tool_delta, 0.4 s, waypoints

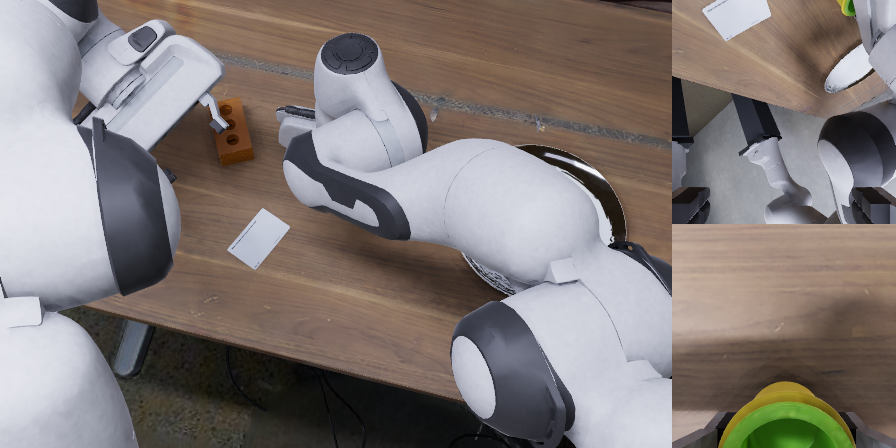R 16 1012 540, 0 100 1, 97 0 -23, 45. L -176 796 440, 70 39 -60, 72 -39 58, 78. Camera 1042, 0 92 40, 100 0 0

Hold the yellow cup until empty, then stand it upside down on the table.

R483509419537498500498 L512520526480480486500
